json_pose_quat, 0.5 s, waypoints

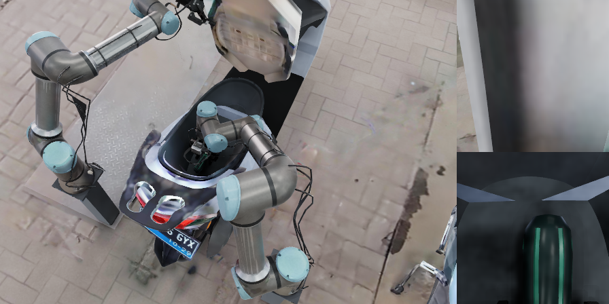R 292 8 582, -20 0 -98, 2 100 -1, 58. L 689 122 1007, 15 -86 -49, -96 0 -29, 72. Camera -351 -410 2066, 43 20 -88, 42 -91 0
{"right": {"position": [0.292, 0.008, 0.582], "rotation": [0.101, -0.012, -0.995, 0.002], "gripper": 0.058}, "left": {"position": [0.689, 0.122, 1.007], "rotation": [0.257, 0.555, -0.660, 0.436], "gripper": 0.072}}

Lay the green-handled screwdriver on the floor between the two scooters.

{"right": {"position": [0.292, 0.008, 0.578], "rotation": [0.100, -0.013, -0.995, 0.001], "gripper": 0.054}, "left": {"position": [0.689, 0.122, 1.006], "rotation": [0.254, 0.551, -0.661, 0.440], "gripper": 0.032}}
